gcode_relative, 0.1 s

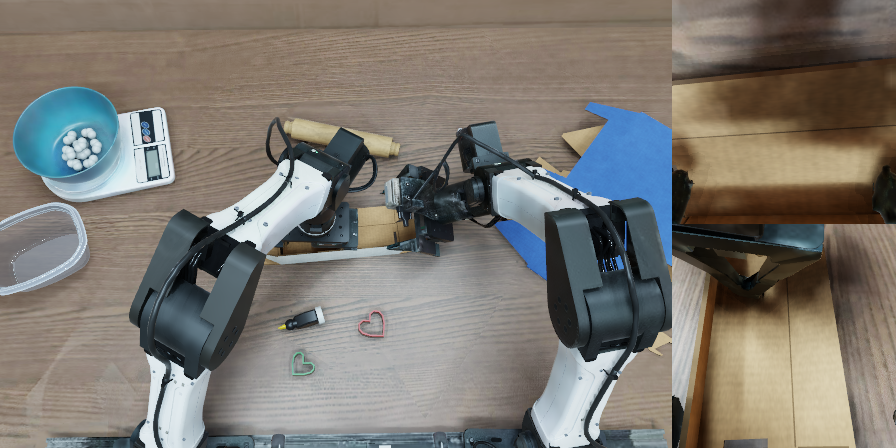R 358 -67 43, 2 77 -64, 99 5 9, 91. L 333 63 19, 0 8 -100, -4 -100 -8, 81. Camera 26 22 900, 36 0 -93, -2 -100 -1

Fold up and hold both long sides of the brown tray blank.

T1 G91 G1 X0.4 Y0.4 Z-2.4 A-0.2 B2.3 C0.3 S91.2
T2 G91 G1 X0.4 Y0.0 Z0.0 A0.0 B0.0 C0.0 S80.4
